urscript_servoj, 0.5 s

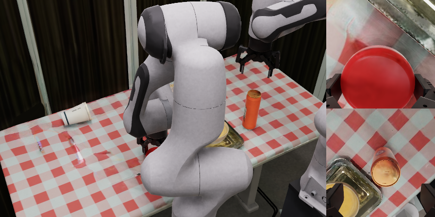R joints 14 -27 -12 -154 -7 127 9, 375 -233 240, 0 -1 -100, -71 -70 1, 85. L joints -25 11 10 -158 -9 167 1, 371 162 25, -2 0 -100, -79 -61 1, 77. Camera -538 626 1059, 69 -37 -63, -47 -88 0
servoj([0.2493, -0.4740, -0.2037, -2.6878, -0.1221, 2.2164, 0.1504]) # right
rq_move(1) # right
servoj([-0.4369, 0.1836, 0.1692, -2.7530, -0.1612, 2.9167, 0.0214]) # left
rq_move(25) # left

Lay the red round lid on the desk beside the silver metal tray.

servoj([0.2494, -0.4740, -0.2037, -2.6884, -0.1221, 2.2182, 0.1504]) # right
servoj([-0.4292, 0.2193, 0.1559, -2.7471, -0.1823, 2.9614, 0.0382]) # left
rq_move(0) # left
